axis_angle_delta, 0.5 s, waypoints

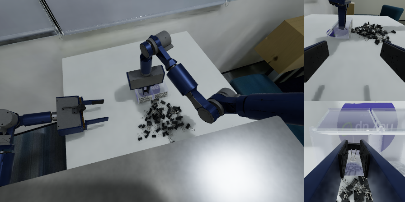R 549 -87 44, 18 1 -98, 4 -100 -1, 18. L 464 124 85, 12 -93 -35, -99 -12 0, 86. Base. Head -14 58. Camera 117 -14 655, 51 -13 -85, -24 -97 0

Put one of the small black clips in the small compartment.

right position: 0.0 -0.1 -0.9; gripper: 3.3
left position: 0.0 0.0 0.0; rotation: 0.43 0.51 0.74 0.1
base: 0.0 0.0 0.0
head: 0.1 -0.1
